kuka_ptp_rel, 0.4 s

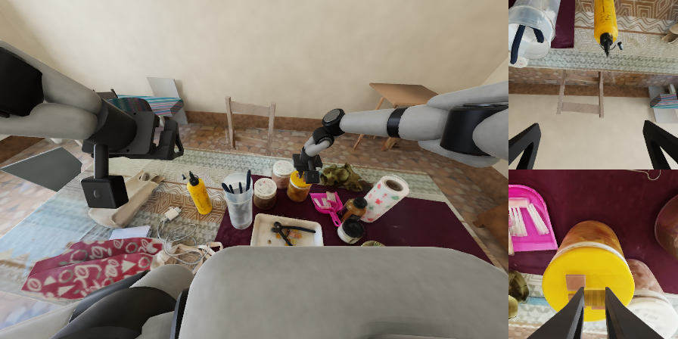R joints -70 29 -81 -66 -42 -50 -47, 505 -138 154, 0 -1 -100, 4 100 -1, 17. L joints 59 89 124 -126 35 -71 -99, 314 254 443, 55 -5 -84, 5 100 -3, 89. Torso joints 710. Base. Camera 63 59 649, 69 0 -72, 1 -100 0

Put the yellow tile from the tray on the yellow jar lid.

R: PTP_REL {A1 1.08, A2 -0.92, A3 0.60, A4 1.37, A5 -1.47, A6 -0.14, A7 0.74}
R: GRIP(12.7)
